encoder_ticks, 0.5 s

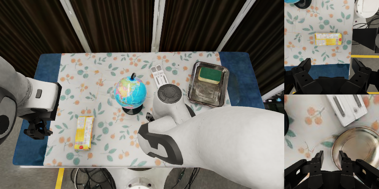R joints 13 7 7 -154 -3 160 -9, 387 -108 51, 0 0 -100, -24 -97 0, 34. L joints 1 -40 0 -152 0 113 46, 337 254 302, 0 0 -100, -100 1 0, 85. Camera 173 -35 845, 41 1 -91, 0 -100 -1
2197,2123,2126,299,2019,3869,1948,34,2056,1598,2045,313,2050,3335,2569,85

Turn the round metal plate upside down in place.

2199,2146,2121,302,2008,3886,1955,34,2056,1598,2045,313,2050,3335,2569,85
